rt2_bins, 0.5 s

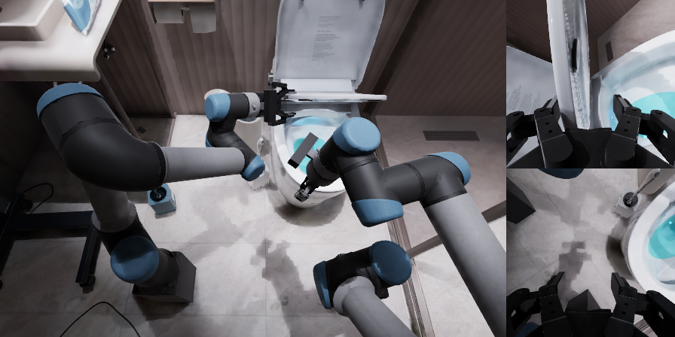R 179 -118 609, 12 17 -98, 82 -57 0, 55. L 490 -100 610, 43 -82 -39, -68 -2 -73, 60. Camera -160 20 1291, 50 1 -86, 1 -100 0

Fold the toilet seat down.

0 128 128 128 128 128 128 91 99 123 51 167 87 98 75
